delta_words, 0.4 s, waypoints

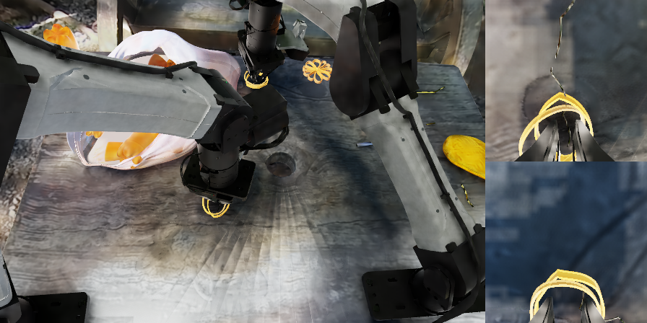R 50 542 543, -2 100 2, 33 2 -95, 20. L -20 547 257, -1 100 0, 97 1 -26, 13. Camera 566, 3 86 51, 100 -4 0

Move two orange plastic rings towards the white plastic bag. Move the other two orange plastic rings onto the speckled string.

R left 1 down 12 near 8 tipnear 2 tipright 1 close 1 L left 5 down 9 near 3 tipnear 1 tipleft 1 close 1
